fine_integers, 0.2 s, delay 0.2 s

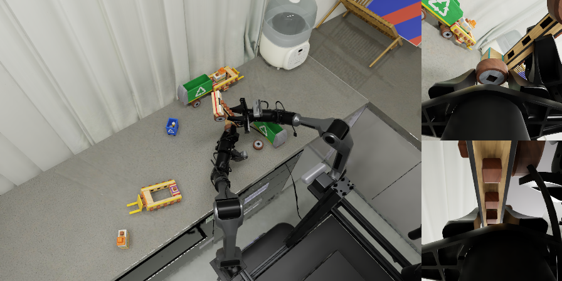R 440 -24 275, 47 87 12, -86 49 -16, 31. L 416 -12 189, 66 -75 -3, -37 -37 85, 51. Camera -135 486 1302, 43 -30 -85, -58 -81 0
44038,-2365,27522,-8642,12133,7390,3133,41574,-1207,18916,16878,1507,9750,5098

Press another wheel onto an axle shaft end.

42804,-1275,26986,-8926,12094,7905,0,42599,-647,20647,17403,1097,10797,1018
